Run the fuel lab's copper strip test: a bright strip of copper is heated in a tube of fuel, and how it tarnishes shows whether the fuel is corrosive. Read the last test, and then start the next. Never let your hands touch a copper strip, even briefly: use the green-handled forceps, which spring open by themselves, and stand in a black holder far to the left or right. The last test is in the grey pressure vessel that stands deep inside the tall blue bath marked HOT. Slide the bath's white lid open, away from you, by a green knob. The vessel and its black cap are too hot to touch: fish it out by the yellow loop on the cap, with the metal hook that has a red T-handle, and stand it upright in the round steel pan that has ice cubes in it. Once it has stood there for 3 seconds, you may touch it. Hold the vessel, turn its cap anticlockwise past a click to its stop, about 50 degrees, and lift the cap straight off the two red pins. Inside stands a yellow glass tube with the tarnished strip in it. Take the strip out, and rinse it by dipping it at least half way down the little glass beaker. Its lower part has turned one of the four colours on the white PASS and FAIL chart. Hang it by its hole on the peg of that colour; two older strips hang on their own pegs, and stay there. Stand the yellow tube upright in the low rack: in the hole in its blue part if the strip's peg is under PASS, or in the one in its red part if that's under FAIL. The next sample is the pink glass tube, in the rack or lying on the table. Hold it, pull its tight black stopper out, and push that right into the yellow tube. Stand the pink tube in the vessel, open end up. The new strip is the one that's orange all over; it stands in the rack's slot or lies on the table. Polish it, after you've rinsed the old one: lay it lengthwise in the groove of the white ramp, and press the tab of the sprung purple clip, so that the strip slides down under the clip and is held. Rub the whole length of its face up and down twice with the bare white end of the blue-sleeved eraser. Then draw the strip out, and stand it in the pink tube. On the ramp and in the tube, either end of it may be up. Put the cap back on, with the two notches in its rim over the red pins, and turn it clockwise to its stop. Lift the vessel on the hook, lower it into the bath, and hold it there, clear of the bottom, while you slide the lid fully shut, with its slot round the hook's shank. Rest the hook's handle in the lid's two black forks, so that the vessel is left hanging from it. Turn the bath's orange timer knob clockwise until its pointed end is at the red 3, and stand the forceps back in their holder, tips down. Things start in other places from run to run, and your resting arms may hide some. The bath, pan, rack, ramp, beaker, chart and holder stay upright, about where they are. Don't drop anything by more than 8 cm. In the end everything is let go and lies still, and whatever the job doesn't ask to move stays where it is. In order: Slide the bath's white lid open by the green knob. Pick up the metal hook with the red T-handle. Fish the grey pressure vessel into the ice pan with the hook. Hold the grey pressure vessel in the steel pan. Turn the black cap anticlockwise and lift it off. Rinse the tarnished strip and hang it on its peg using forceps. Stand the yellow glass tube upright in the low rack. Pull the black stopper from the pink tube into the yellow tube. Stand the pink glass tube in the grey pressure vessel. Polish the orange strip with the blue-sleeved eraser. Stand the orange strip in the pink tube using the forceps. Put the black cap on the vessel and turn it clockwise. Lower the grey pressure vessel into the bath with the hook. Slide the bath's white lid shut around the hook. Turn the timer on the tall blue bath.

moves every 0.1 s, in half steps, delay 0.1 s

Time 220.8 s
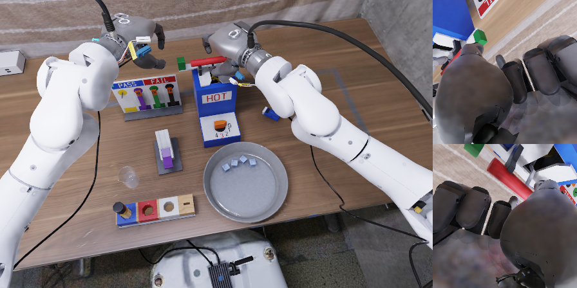C563 R497637381460586533517542411035e598614273 L466623371513595527484475595028e411609244

R521434488500498500500 L512490388502498502500
R561428472497492505500 L556544404499496512500
R597436458492486510500 L579576427497494522500
R632458457488482510500 L604606447494494529500
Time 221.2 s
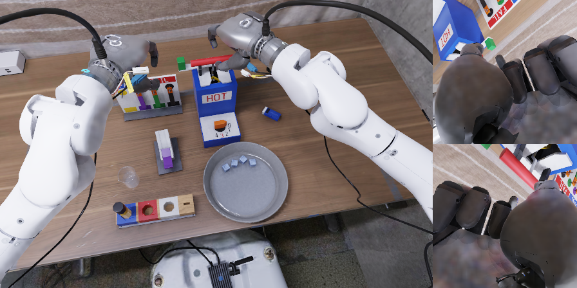C563 R503627376456586527520538410035e606609270 L468622353505595531481471594028e408613236

R636472456487480512500 L606614464494492538500
R644488458488480510500 L604620484493488543500
R644504458486480509500 L597624495492486545500
R635518462486482507500 L590624509493488543500
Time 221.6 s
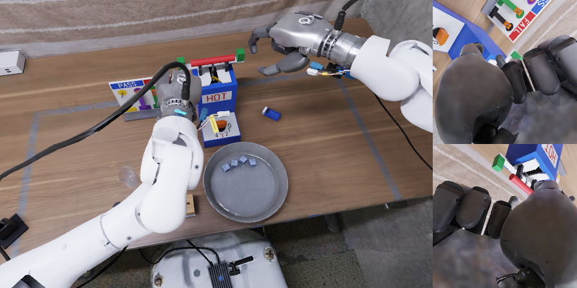C563 R530622363442581507533531411035e625592257 L489643349472592528481466592028e430621245

R624530466487486505500e517478469 L584624518493488541500
R585536477491492502500e502520480 L566612527494490529500
R549534492 L555600530495492521500
R519516498 L527572524497494512500e592502489
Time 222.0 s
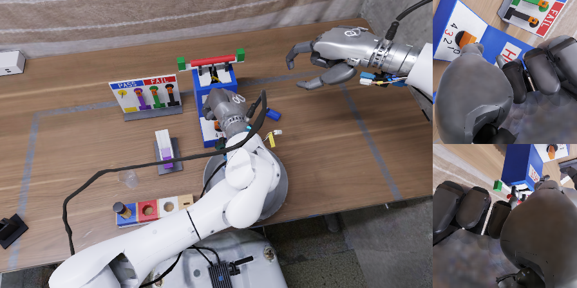C563 R547628358440580498539526412035e628588252 L504663355452584524483464592028e455623250

R506506499e493530496 L518550512496496507500e562502487
Re492530498 L499530504
R500496502 L496514501
R502496502 L494506501
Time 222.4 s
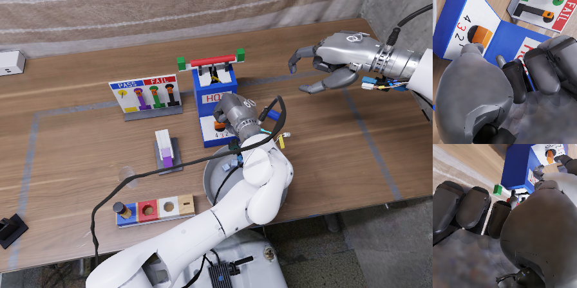C563 R548628358440580498538526411035e628592251 L507669356449583523483464592028e466623249

L496504499
L496504499
L496504499
L496504499
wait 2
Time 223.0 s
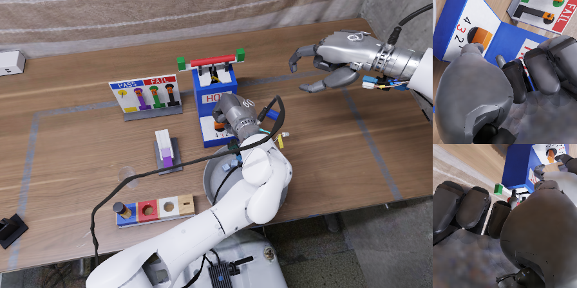C563 R548628358440580498538526411035e628592251 L506670356449583522483465592028e466623248

hold
L492518500502498500500
L483534502
L482540500
L485532503
L491520504
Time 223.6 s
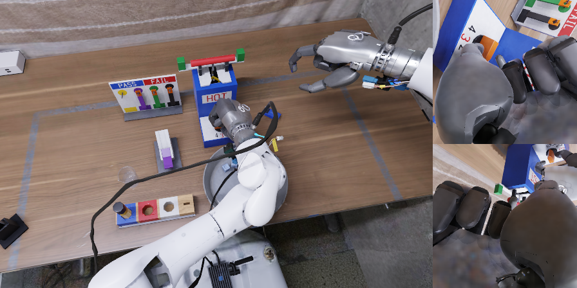C563 R548628358440580498538526411035e628592251 L504675357449583523482464591028e467624247

L496512501
L500504500500498500480
L500504500500498500480
L502500500500500500495
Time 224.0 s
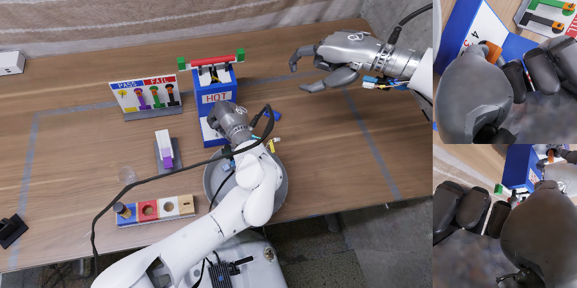C563 R548628358440580498538526411035e628592251 L503678357448583522481464591014e466625247

hold
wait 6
L502500500500526500500
L502500500500552500500
L498498498502562500500
